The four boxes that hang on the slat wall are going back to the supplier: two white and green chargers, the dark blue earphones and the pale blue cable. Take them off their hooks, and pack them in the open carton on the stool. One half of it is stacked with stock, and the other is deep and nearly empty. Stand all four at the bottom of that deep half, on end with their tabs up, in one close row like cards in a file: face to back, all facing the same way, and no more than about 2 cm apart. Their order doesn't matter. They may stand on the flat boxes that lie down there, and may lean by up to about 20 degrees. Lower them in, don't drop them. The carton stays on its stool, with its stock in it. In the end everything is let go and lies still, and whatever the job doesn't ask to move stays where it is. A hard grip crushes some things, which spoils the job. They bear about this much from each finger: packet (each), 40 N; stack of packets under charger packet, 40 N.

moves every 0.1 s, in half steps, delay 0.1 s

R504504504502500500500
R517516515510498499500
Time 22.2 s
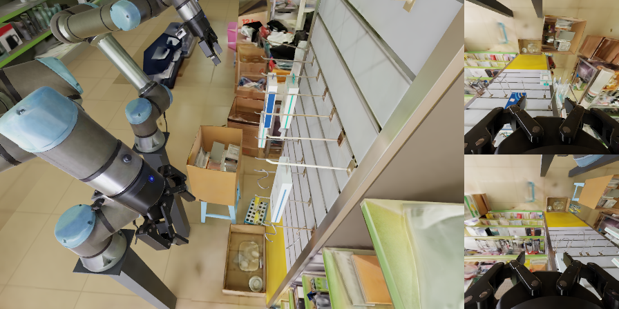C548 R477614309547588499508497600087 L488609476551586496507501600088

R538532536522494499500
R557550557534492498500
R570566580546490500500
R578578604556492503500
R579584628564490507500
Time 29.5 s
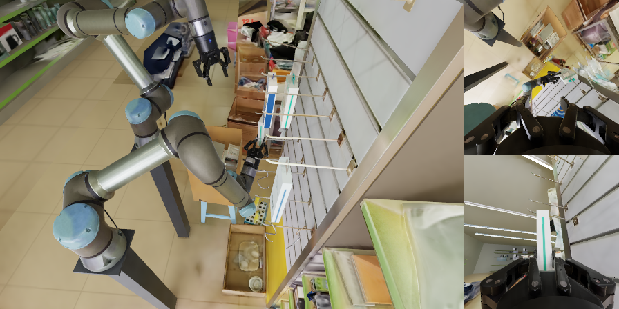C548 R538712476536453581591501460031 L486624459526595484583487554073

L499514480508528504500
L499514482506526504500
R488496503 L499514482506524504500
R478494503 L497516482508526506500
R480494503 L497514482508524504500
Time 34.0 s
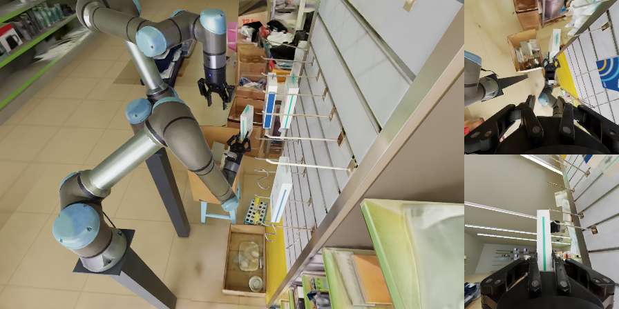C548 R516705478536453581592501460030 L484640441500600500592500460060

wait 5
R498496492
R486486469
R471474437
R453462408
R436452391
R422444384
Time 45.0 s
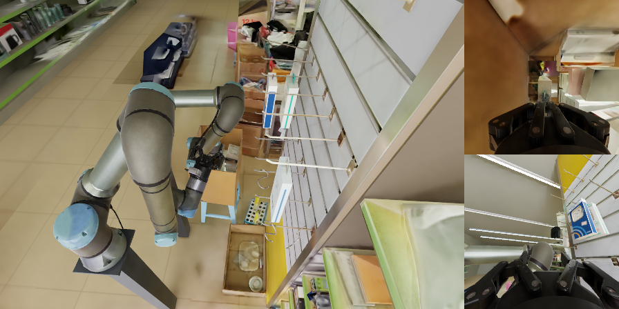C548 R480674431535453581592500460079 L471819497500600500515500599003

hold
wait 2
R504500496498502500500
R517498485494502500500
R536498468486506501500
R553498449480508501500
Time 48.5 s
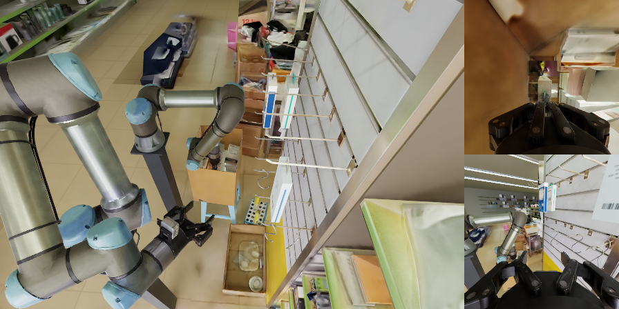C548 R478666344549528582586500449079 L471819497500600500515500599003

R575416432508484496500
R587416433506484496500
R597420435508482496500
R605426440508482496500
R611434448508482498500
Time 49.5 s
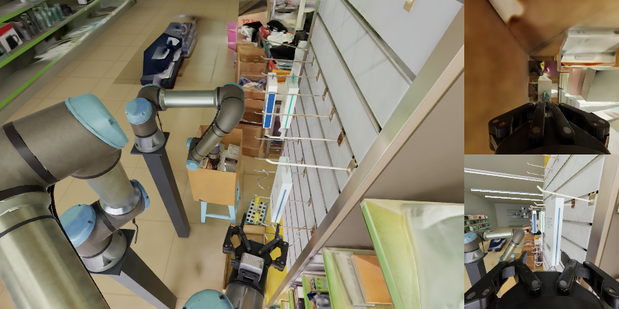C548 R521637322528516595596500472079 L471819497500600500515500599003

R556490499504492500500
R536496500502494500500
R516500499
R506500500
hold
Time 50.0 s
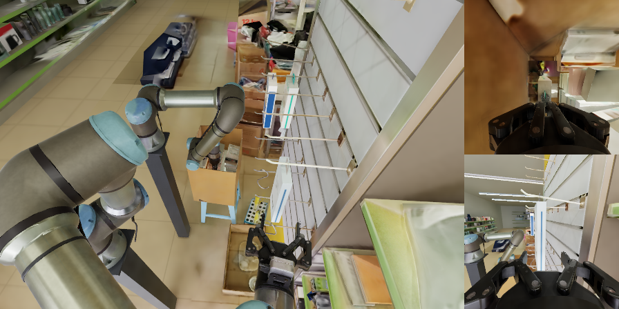C548 R529636322524514596597500476079 L471819497500600500515500599003

hold
hold
R501498510500500500483 L506508496
R501496520500500500483 L510516491
R501494528500500500483 L515522487498500502498
R502494530 L513522487
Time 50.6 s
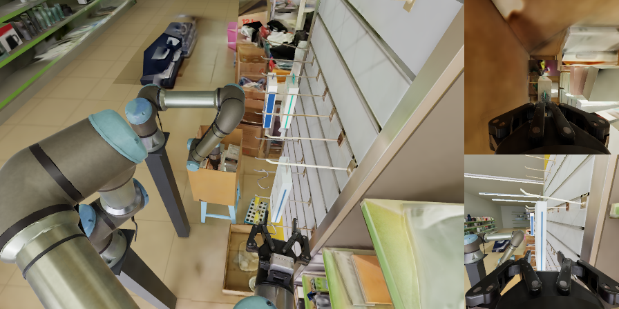C548 R529636325524514596597500476062 L472822496500600500515500599003

R500496530 L515522487496500500498
R500498530 L515522487
R502500530 L515522489
R502500530 L513520489498500500498
R502498530 L513520487
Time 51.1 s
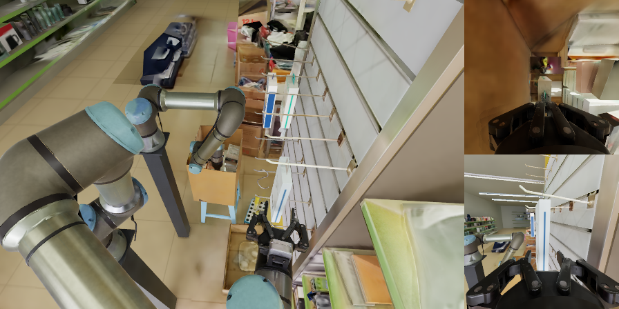C548 R529636331523514596597500476062 L475826494500600498515502599003

R502498530 L513520487496500500498
R501498520500500500460 L513522487
R499500510500500500460 L513522489
R496498502500500500460 L510520491
R494498502500500500460 L506520496498500500498
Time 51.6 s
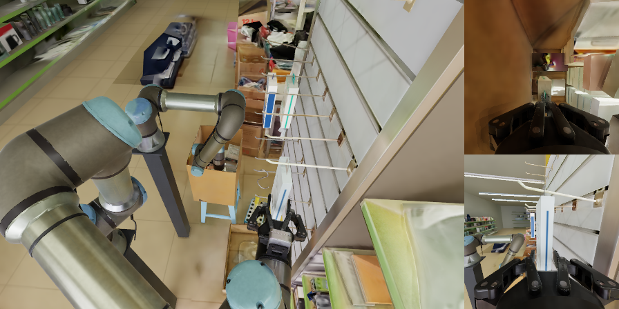C548 R530636335523514596597500476029 L478831491500600496515504599003

R494498500500500500471 L502514498
R494500500500500500478 L502510500
R496498500500500500480 L502504500
R498498500500500500480 L502504500
R490496501500500500480 L500502500500500500514
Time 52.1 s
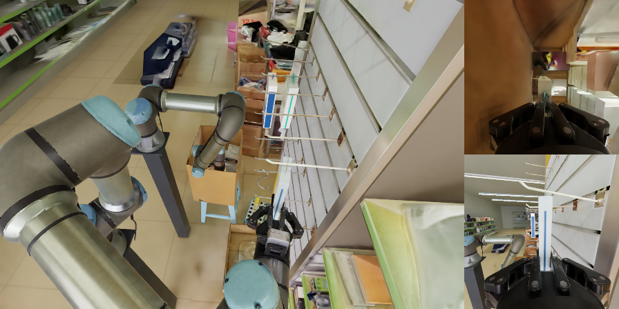C548 R529635335523514596597501476020 L478833491500600496516504599003

R480492501 L500502500500500500510
R472492501 L502500500500500500515
R470494502
R470496502 L502488500500500500506
R470496502 L502478500
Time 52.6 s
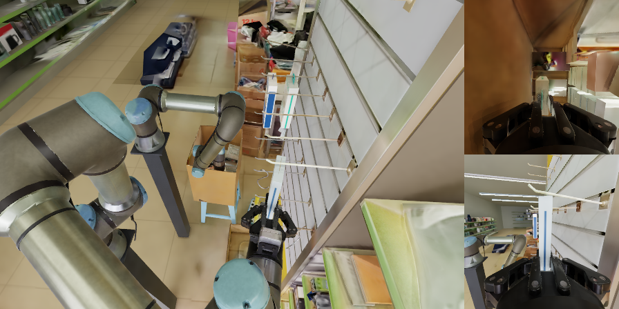C548 R523634336523514596597500476019 L478833491499600496516504599018

R474494501 L502468500
R476492501 L502468500
R478488501 L500468502500500500509
R478488503 L498470506500500500509
R476490503 L495472512502500500512
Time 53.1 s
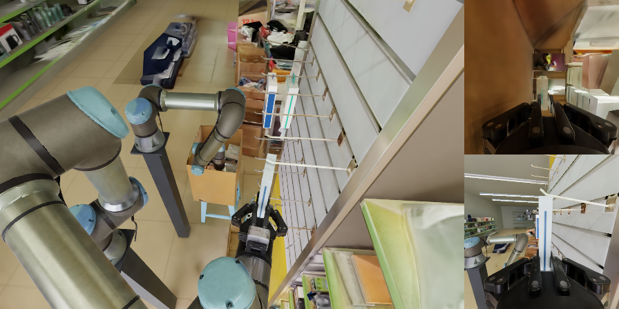C548 R518632336523514596597500476019 L477826491499600496516504599028

R474494503 L493476516
R470496502 L491478519502500500508
R470498502 L491478519
R470498502 L491476520502500500508
R472500503 L491478520
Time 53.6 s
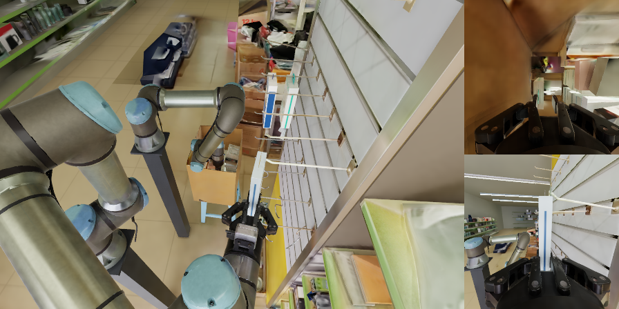C548 R512631336523514596597500476019 L475822495499600497516503599036

R480500503 L495486514
R482500503 L495488512
R482498501 L495486512
R480498501 L495484512502500498500
R484498501 L495486512502500498508
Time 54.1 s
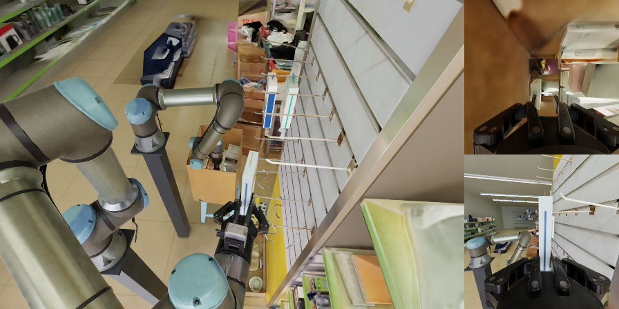C548 R508631337523514596597500476019 L474819498499600497516503599040

R486496501 L495488510502500498508
R486494503 L495488512502500500508
R486494503 L497488510
R482490503 L495484514
R480486501 L491482517
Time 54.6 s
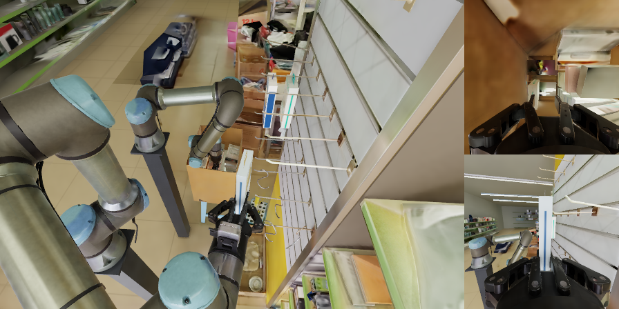C548 R505630337523514596597500476019 L472816500500600499516501599048

R476482501 L489478521502500500508
R476484501 L491478520502500500508
R484490501 L495484512502500500507
R492496502 L498492506
hold
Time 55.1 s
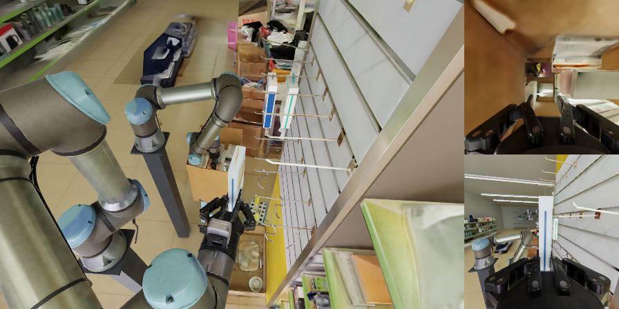C548 R501627337523514596597500476019 L470813503500600500516500599057

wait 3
R505502510502502498490
R516510533504502496490
R530522571510504493490
R542538608514504493490
R545552638518506493490
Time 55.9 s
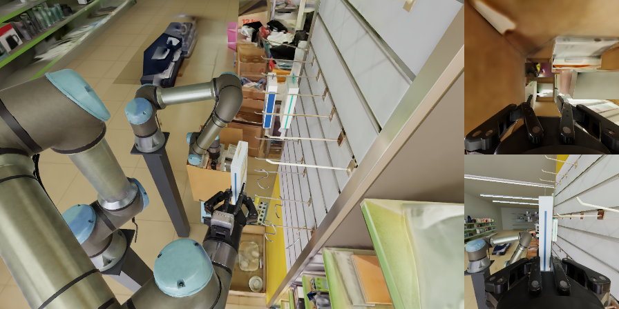C548 R504630345525510596597498475019 L470812504500600500516500599057

R541566662516508495490
R525582679514510497490
R508598690508512502490
R486610691504512504490
R464620684498512506490
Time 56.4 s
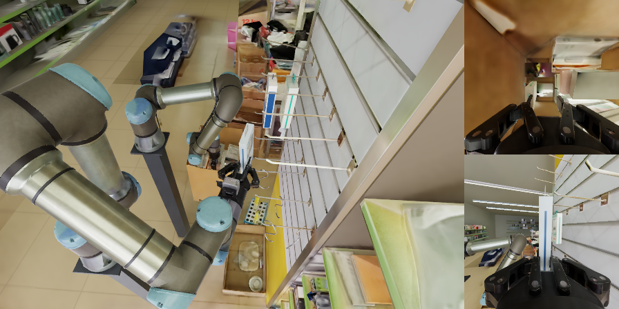C548 R509649388534499594594500466019 L470812504500600500516500599057

R441624669492510506490
R426624646486510507490
R418616622484508507490
R421600594484506507490
R433578566486502505490
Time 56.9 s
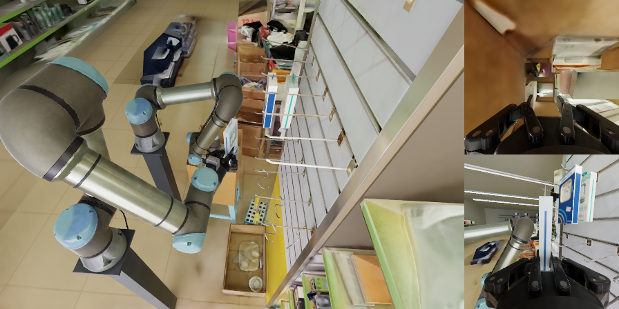C548 R495674418540508591592501460019 L470812504500600500516500599057

R456550538490500503490
R481524515
R496506504
hold
hold
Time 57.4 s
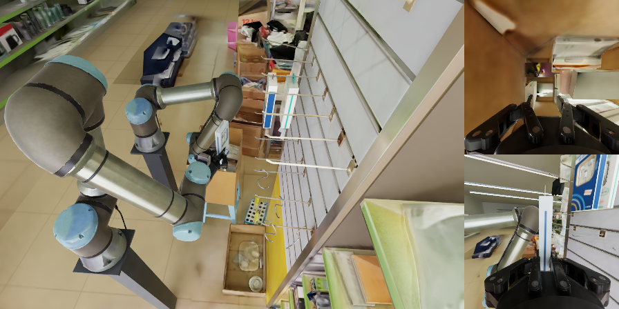C548 R488682425540514591592500460019 L470812504500600500516500599057

hold
L504496500
L516486501500496500500
L532470504500492500500
L550450507500488500500
L563430511500486500500
L571412512500482500500
L575394514500480500500
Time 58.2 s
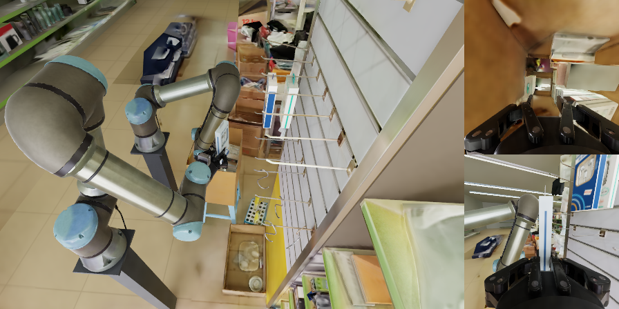C548 R488682425540514591592500460019 L482800505500600500507500600057

L575376516500478500500
L571358518500476500500
L559344519500474500500
L547332520500472500500
L531324518500472500500
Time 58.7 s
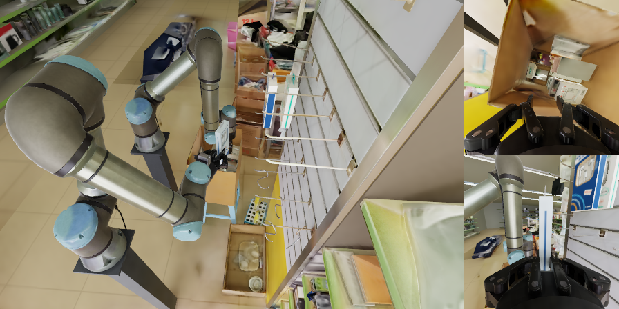C548 R488682425540514591592500460019 L496768509500600500488500599057

L515318519500472500500
L497318516500472500500
L481324515500472500500
L467332512500472500500
L452344511500474500500
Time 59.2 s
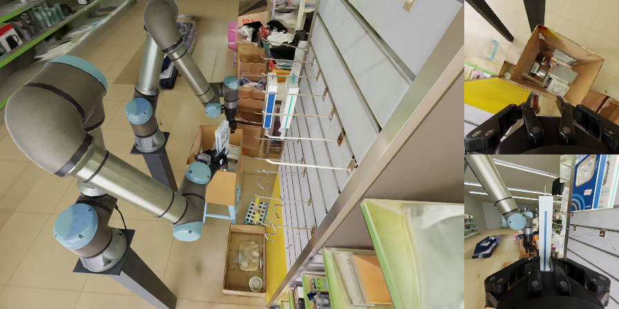C548 R488682425540514591592500460019 L495727513500600500466500594057

L442358507500476500500
L436374503500478500500
L436392501500480500500
L440410501500484500500
L448432501500486500500
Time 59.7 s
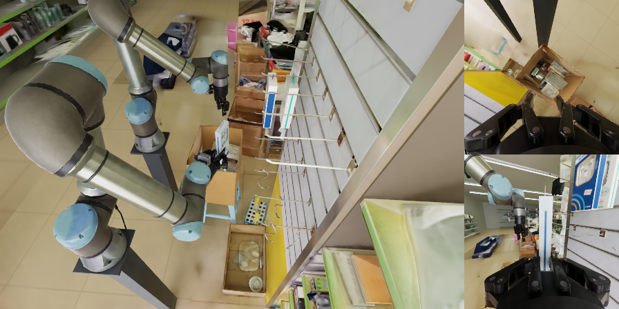C548 R488682425540514591592500460019 L482699514500600500451500587057

L460452500500490500500
L474472499500494500500
L488488499
hold
hold
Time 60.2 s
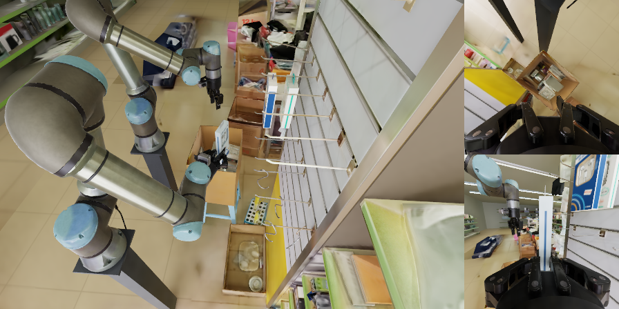C548 R488682425540514591592500460019 L476692514500600500447500585057

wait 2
L504498496
L513492487500496500500
L526482471500492500500
L540470454500488500500
L549460437500486500500
L556450421500484500500
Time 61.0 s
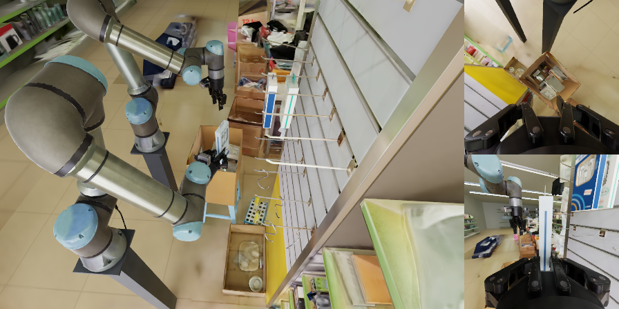C548 R488682425540514591592500460019 L481689508500600500442500582057

L559442405500482500500
L558434391500480500500
L552430379502478498500
L545424369502476498500
L535422362500474500500
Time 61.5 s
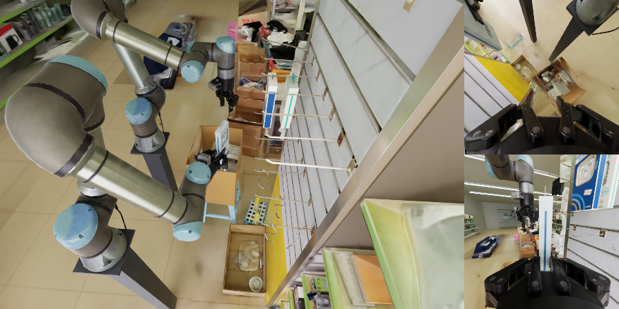C548 R488682425540514591592500460019 L494674482500600501429499571057

L525418359498474500500
L510418357500476500500
L500418358500476498500
L491422364500476500500
L481426375500478498500
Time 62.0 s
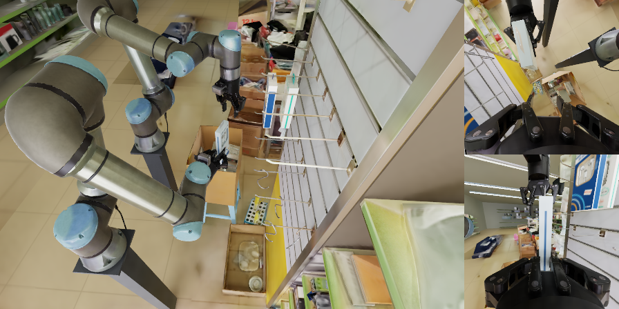C548 R488682425540514591592500460019 L496656450500600500416500555057

L474430387500480500500
L469436402500482498500
L469444415498484500500
L472454431498486500500
L479466451500490500500
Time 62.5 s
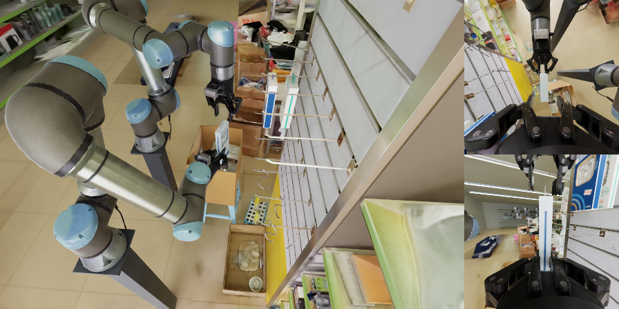C548 R488682425540514591592500460019 L490642428500600500410500543057

L486478469500494500500
L493490486
L500496496
hold
hold
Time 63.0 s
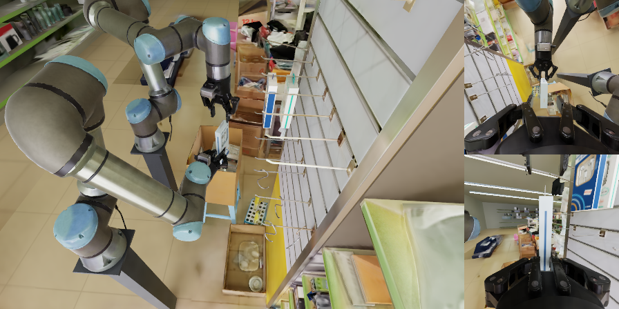C548 R488682425540514591592500460019 L488640424500600500409500540057

hold
L500508502500500500488
L502518506500500500488
L503528510500500500478
L505528512500500500488
L502530508500500500477
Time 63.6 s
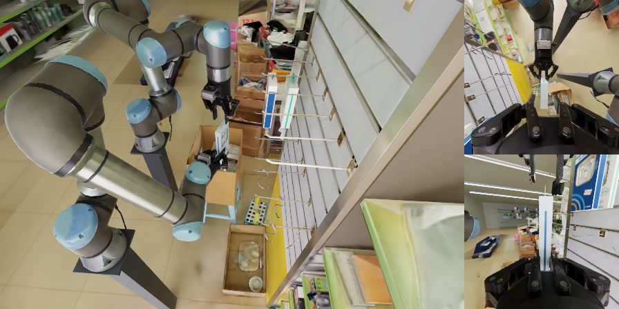C548 R488682425540514591592500460019 L488643425500600500409500541038

L502528506500500500488
L502522504500500500488
L502520502500500500494
L500520502502500500494
L500522500502500500494
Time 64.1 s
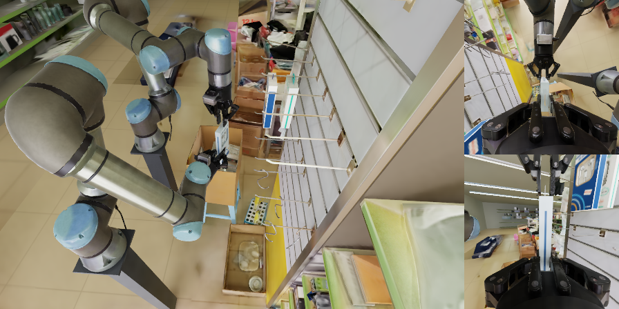C548 R488682425540514591592500460019 L489648426500600500409500541018

L500512500500500500485
L500506500500500500486
L500500500500500500486
hold
hold
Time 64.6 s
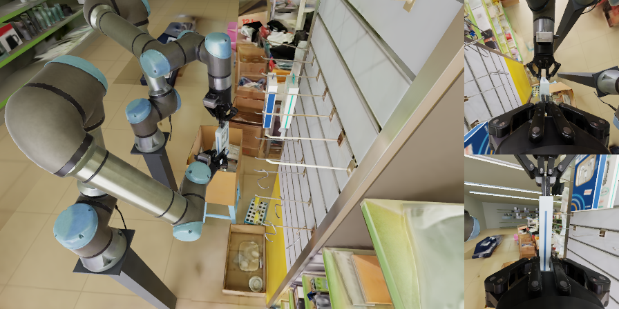C548 R488682425540514591592500460019 L489651426500600500409500541003

hold
R498500500500500500540
R498500500500500500540
R498500498500500500540
R500498498500500500540
R498490492500500500538 L500490498
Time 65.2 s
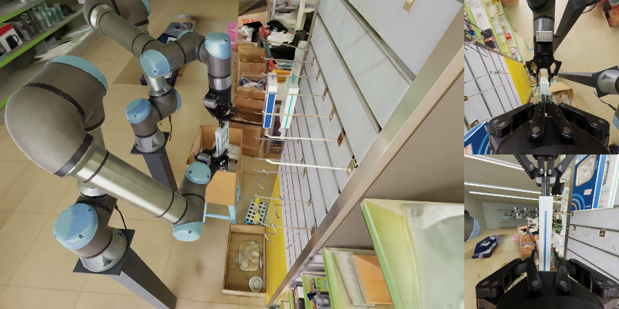C548 R488682425540514591592500460055 L489651427500600501409500541003

R493484488500500500525 L500480500
R493478482500500500512 L500472500
R491478482 L500470500
R493476482 L500470500
R493476482 L500470500
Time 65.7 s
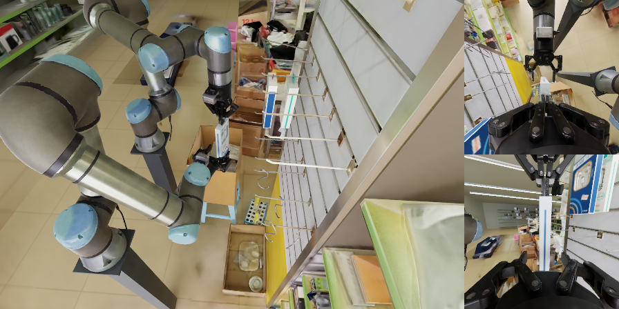C548 R487678421540514591592501460080 L489645426500600501409500541003

R495486490 L500480500
R498494496 L500490500
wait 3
L502504502
L508516506500502500498
L521534513500506500498
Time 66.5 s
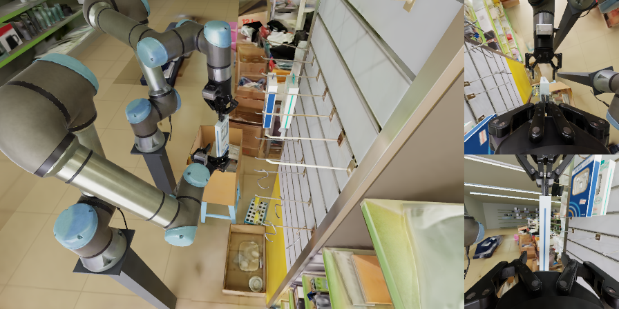C548 R486676420540514591592501460080 L489643427500600500409500541003

L529556524500510502498
L538574536500514502498
L540590546500516502498
L543604558500520500498
L542616570500522500498
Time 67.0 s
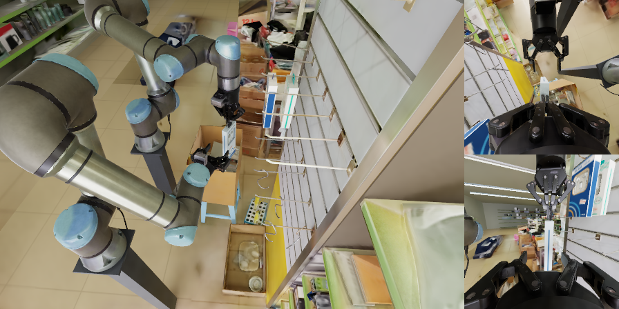C548 R486676420540514591592501460080 L498659435500600500414500551003

L536626584500524500498
L529634597500526502498
L516638609500528502498
L502640616500528502498
L486638623500528500498
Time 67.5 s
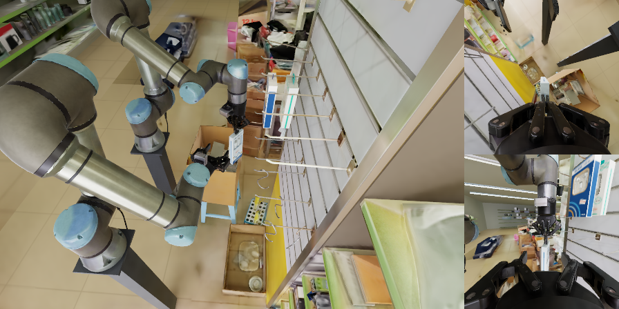C548 R486676420540514591592501460080 L504689457500600500426500567003

L471634626500530500498
L455630627500530500498
L438622623500530502498
L426612618500528502498
L416602609500528502498
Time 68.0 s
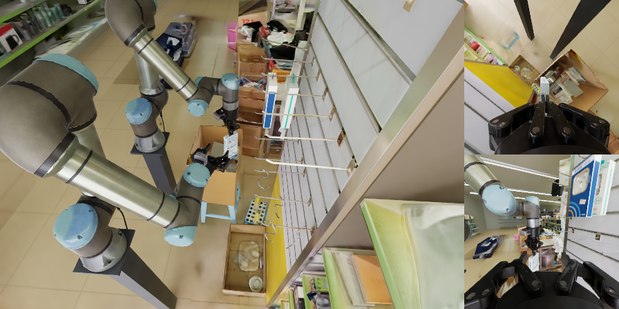C548 R486676420540514591592501460080 L495715482500600500442500581003

L409590599500526500498
L404578585500526500498
L404566575500524500498
L407554561500522500498
L413544551500518500498
